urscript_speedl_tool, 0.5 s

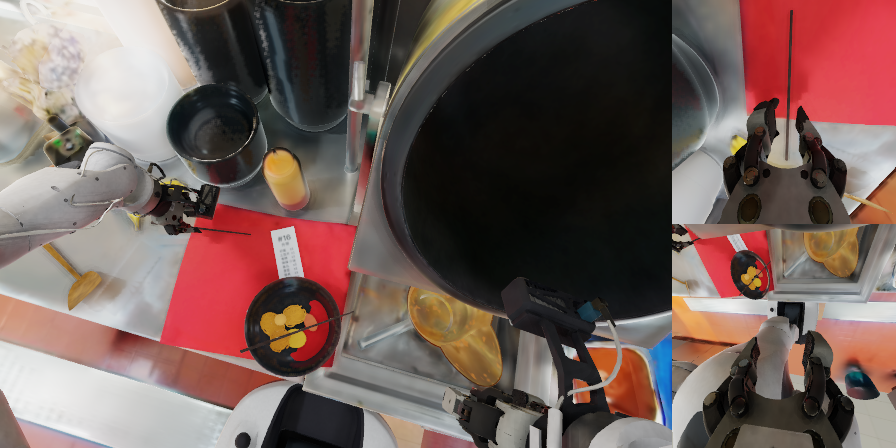R 146 428 -56, -18 97 14, 94 21 -28, 62. L -322 835 279, 35 94 -4, -12 0 -99, 23. Camera 872, 0 95 32, 100 0 0

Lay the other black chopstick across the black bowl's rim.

speedl(in_tool([0.000, 0.000, 0.000, 0.00, 0.00, 0.00]), a=5) # right
rq_move(124) # right
speedl(in_tool([-0.009, 0.001, 0.023, 0.00, 0.00, 0.00]), a=5) # left
rq_move(203) # left
